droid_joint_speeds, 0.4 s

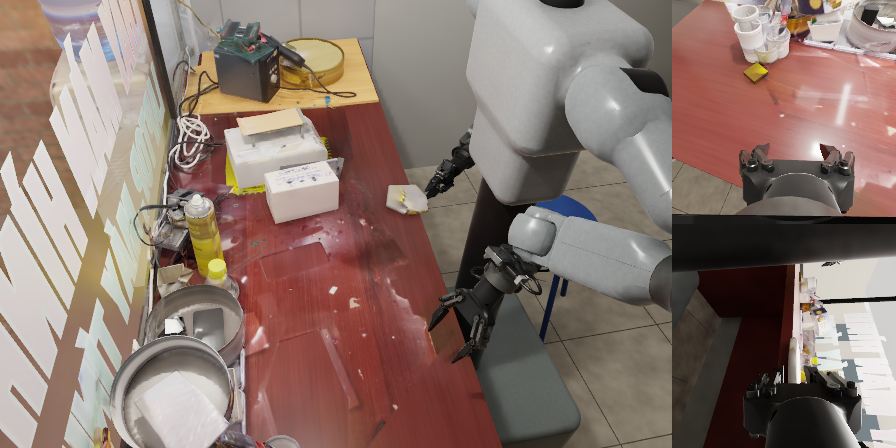R joints -115 59 22 64 -94 11 77, 73 -252 7, 80 59 -12, 10 7 99, 34. L joints 51 -8 50 -139 -82 -16 -67, 227 289 108, 55 15 -82, 26 -96 -1, 81. Camera 538 817 1006, -13 -70 -70, -98 19 0

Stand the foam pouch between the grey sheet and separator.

[0.05, -0.04, -0.08, 0.10, 0.06, -0.01, -0.12, 1.00, 0.00, 0.00, 0.00, 0.00, 0.00, 0.00, 0.00, 0.11]
